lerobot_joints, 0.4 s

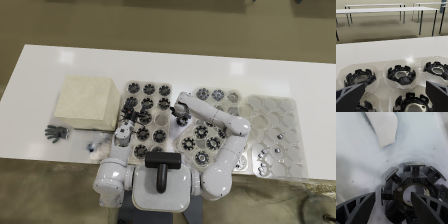R joints -13 -57 -7 -92 167 6 -77, 401 -77 44, 0 1 -100, -39 -92 -1, 42. L joints 113 -80 -92 -124 -8 26 -7, 459 199 127, 95 -16 -28, -17 -98 -1, 80. Camera 1 -10 1201, 35 1 -94, 7 -100 2
{"right_j1.pos": -13.2, "right_j2.pos": -56.9, "right_j3.pos": -7.0, "right_j4.pos": -91.5, "right_j5.pos": 167.2, "right_j6.pos": 6.1, "right_j7.pos": -76.8, "right_grip.pos": 53, "left_j1.pos": 113.1, "left_j2.pos": -79.7, "left_j3.pos": -92.2, "left_j4.pos": -123.5, "left_j5.pos": -8.1, "left_j6.pos": 25.9, "left_j7.pos": -7.1, "left_grip.pos": 100}

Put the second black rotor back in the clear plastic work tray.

{"right_j1.pos": -14.9, "right_j2.pos": -58.0, "right_j3.pos": -8.2, "right_j4.pos": -89.9, "right_j5.pos": 165.3, "right_j6.pos": 6.4, "right_j7.pos": -74.8, "right_grip.pos": 53, "left_j1.pos": 113.1, "left_j2.pos": -79.7, "left_j3.pos": -92.2, "left_j4.pos": -123.5, "left_j5.pos": -8.1, "left_j6.pos": 25.9, "left_j7.pos": -7.1, "left_grip.pos": 100}
